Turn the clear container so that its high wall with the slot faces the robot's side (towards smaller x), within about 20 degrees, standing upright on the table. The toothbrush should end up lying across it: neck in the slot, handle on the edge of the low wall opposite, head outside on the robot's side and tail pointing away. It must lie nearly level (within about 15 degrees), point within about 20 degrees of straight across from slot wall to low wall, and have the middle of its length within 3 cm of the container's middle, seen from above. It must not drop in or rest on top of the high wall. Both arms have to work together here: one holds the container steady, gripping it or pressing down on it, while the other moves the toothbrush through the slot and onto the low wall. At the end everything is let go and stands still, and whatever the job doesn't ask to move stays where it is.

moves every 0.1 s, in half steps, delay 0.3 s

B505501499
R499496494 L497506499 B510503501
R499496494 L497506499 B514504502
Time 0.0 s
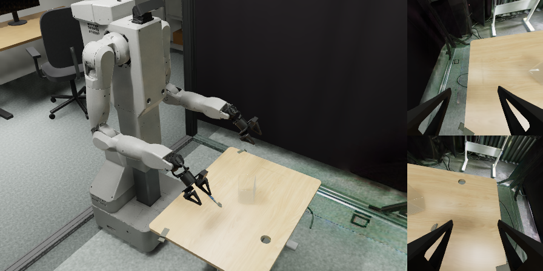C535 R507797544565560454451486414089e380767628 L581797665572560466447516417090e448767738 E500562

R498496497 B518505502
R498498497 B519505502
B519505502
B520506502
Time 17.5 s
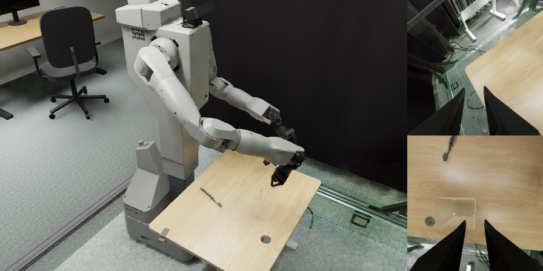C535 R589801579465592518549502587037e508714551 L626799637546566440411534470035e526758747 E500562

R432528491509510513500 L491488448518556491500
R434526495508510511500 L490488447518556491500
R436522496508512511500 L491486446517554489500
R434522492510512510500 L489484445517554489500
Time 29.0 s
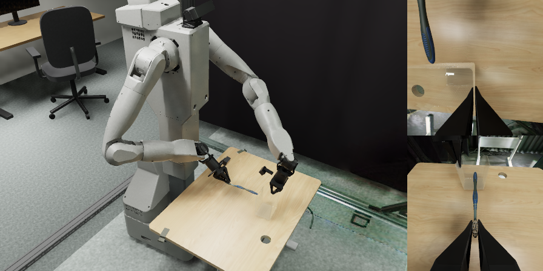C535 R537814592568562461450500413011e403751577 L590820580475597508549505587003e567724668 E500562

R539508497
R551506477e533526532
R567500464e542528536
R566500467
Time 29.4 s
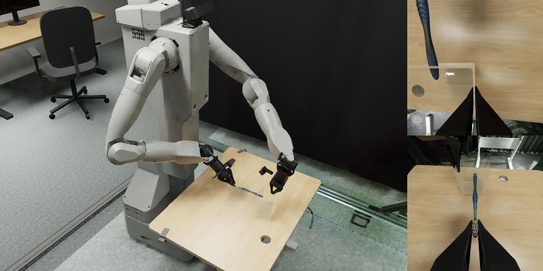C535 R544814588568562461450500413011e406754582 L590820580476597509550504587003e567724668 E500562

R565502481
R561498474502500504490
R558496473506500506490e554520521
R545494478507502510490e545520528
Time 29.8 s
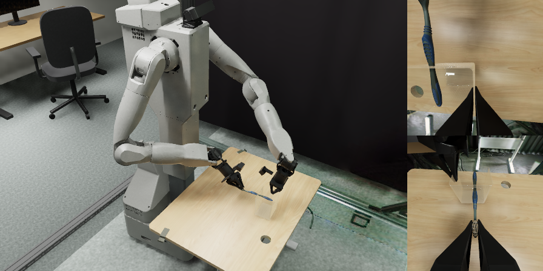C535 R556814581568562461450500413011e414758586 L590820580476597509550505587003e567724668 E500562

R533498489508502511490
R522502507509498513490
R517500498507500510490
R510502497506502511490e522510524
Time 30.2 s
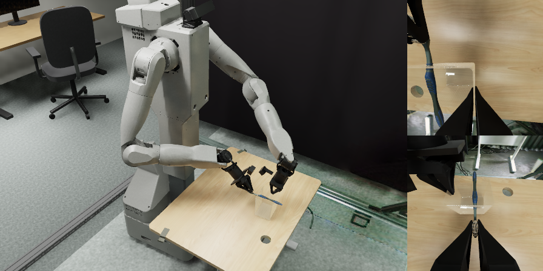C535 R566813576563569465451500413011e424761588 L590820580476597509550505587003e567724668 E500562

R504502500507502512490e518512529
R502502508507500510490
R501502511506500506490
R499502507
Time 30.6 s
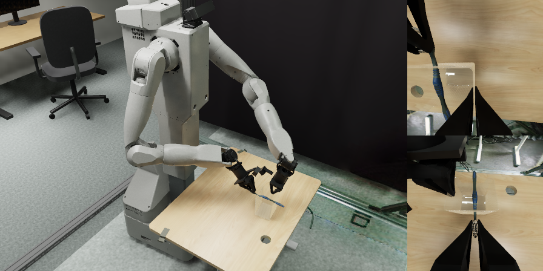C535 R567813574558574466450500413011e427762589 L590820580476597509550505587003e567724668 E500562

R499504507
R499504507
R499504507
R498504505
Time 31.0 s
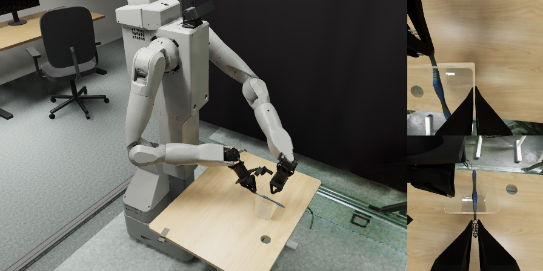C535 R568813575556576468450500413011e429763591 L590820580476597509550505587003e567724668 E500562

R498502505
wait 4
R498502501501500502526
R500502500501500502526
R500500500500500500522
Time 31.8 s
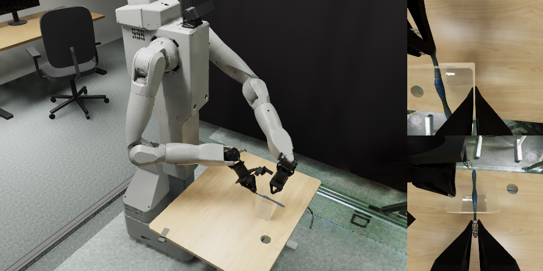C535 R568813575556576468450501413011e429763592 L590820580476597509550505587003e567724668 E500562

R503496496
R503496496
R501496497
hold
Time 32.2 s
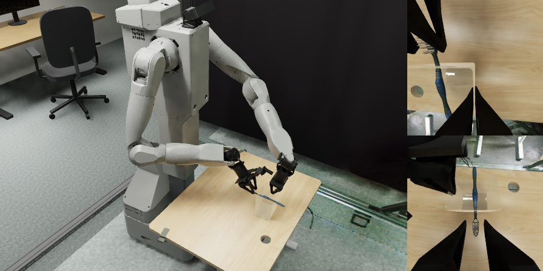C535 R567814576555577469450501413035e429763592 L590820580476597509550505587003e567724668 E500562

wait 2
R496492502
R491486505
R482470512
R470462516
R465448519
R463444520
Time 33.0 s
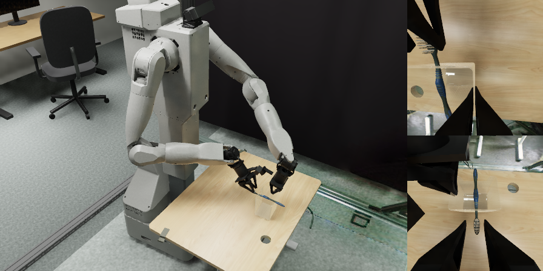C535 R566811577556577469450501413035e427763593 L590820580476597509550505587003e567724668 E500562

R470452516e470500529
R478464514e478502530
R486484508
R496494509
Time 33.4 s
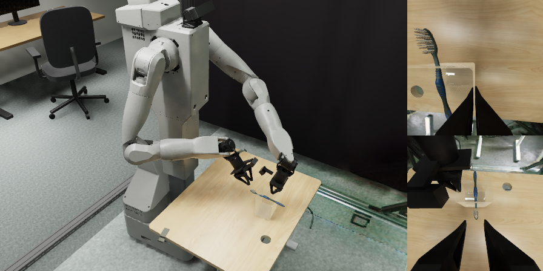C535 R560800580556577469451500413035e422763595 L590820580476597509550505587003e567724668 E500562

hold
hold
hold
L500500500500500500528
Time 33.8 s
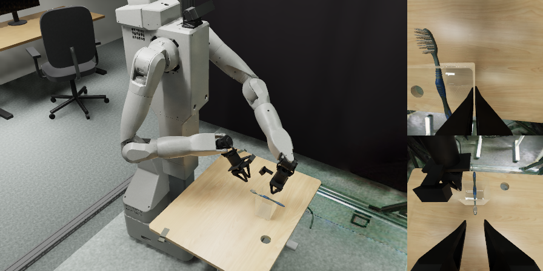C535 R558798580555577469450501413035e420763597 L590820580476597509550505587005e567724668 E500562

L500500500500500500528
L500500500502500499522
hold
hold
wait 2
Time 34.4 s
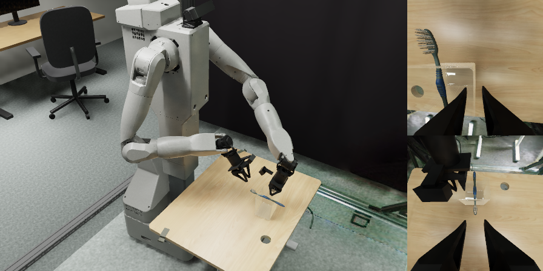C535 R558798580555577469450501413035e420763597 L590820580475597509549505587030e567724668 E500562

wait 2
L502490499
L506482499
L511462499
L518442495
L527426495
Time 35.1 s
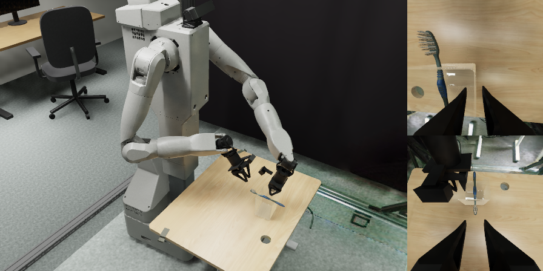C535 R558798580555577469450501413035e420763597 L589819580475596510550504586030e568723668 E500562

L530420497
L523434497e536462517
L520450499e532466513
L516472500
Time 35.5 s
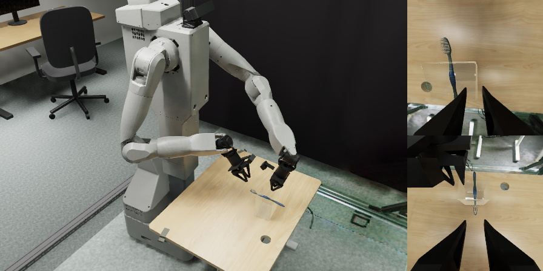C535 R558798580555577469450501413035e420763597 L591805578475596509550505586030e573719670 E500562

L508490502
L503502505
L502502504
L502502504
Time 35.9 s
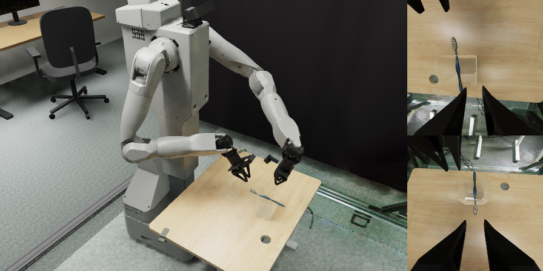C535 R558798580555577469450501413035e420763597 L594799577475597509550505586030e576715671 E500562

L502502504
L502502504
hold
hold
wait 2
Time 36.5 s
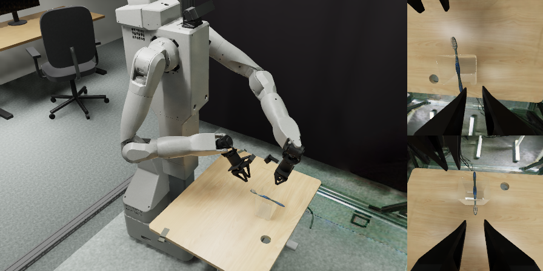C535 R558798580555577469450501413035e420763597 L594800578475597509550505586030e576715671 E500562

hold
hold
hold
hold
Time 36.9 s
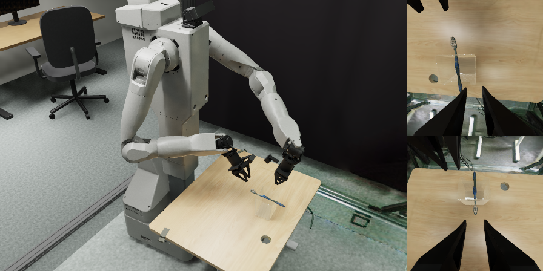C535 R558798580555577469450501413035e420763597 L594800578475597509550505587030e576715671 E500562

hold
hold
hold
hold
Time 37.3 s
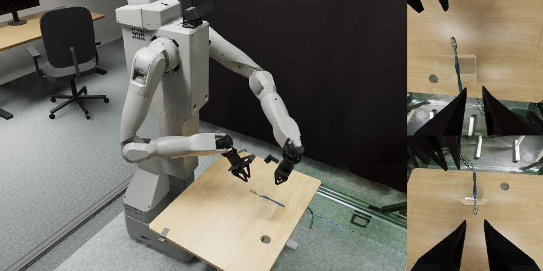C535 R558798580555577469450501413035e420763597 L594800578475597509550505587030e576715671 E500562

hold
hold
hold
hold
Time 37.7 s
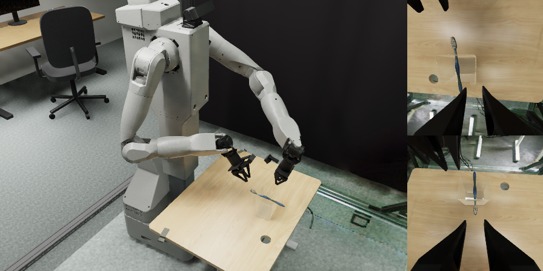C535 R558798580555577469450501413035e420763597 L594800578475597509550505587030e576715671 E500562

done
